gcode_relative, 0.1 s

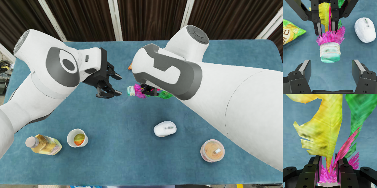R 443 2 178, -6 42 -91, -99 -16 0, 19. L 427 97 235, 4 -57 -82, -100 -6 0, 54. Camera 148 -6 864, 36 2 -93, 2 -100 -2

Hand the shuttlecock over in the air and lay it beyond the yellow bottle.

T1 G91 G1 X0.0 Y0.0 Z0.0 A0.0 B0.0 C0.0 S0.4
T2 G91 G1 X0.4 Y-2.5 Z-3.8 A0.0 B0.0 C0.0 S53.6
